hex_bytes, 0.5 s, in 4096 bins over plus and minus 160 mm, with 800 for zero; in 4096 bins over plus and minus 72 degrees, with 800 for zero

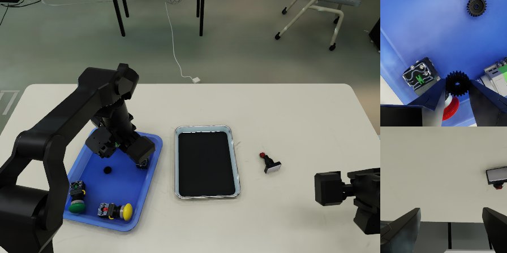R 344 520 233, -5 78 62, -100 0 -8, 55. L -169 575 343, -1 100 -1, -74 -1 67, 17. Camera 649, 0 81 58, 100 0 0

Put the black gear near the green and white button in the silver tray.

80080080080080080058A6172118987FF80AA93FFF
